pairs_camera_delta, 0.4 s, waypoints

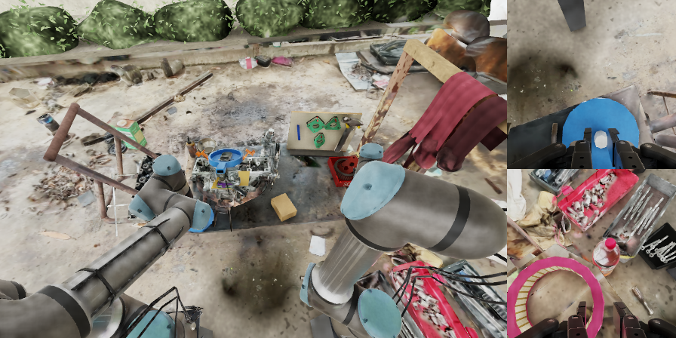R 495 159 979, 23 73 65, -58 64 -51, 33. L -259 183 898, 2 63 77, -97 -19 18, 21. Camera 924, -2 -63 -77

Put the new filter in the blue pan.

R: position x=+5 y=+16 z=+14 rotation rx=+0.0 ry=-0.1 rz=+0.1 grip=-1 | L: rotation rx=-0.1 ry=+0.0 rz=-0.1 grip=-1
